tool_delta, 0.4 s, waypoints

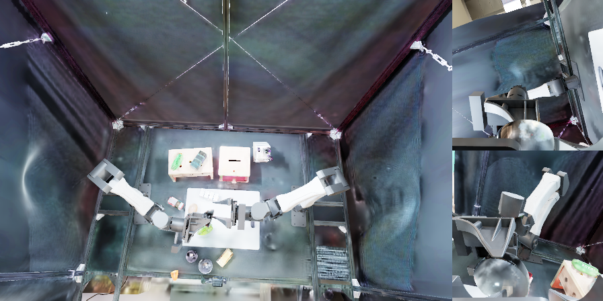R -44 1136 213, -100 3 7, 6 -32 95, 55. L -71 1131 178, 99 0 -15, 4 95 32, 70. Camera 1345, 0 92 39, 100 0 0

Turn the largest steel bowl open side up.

R511503510499503499501 L501505499498501501490
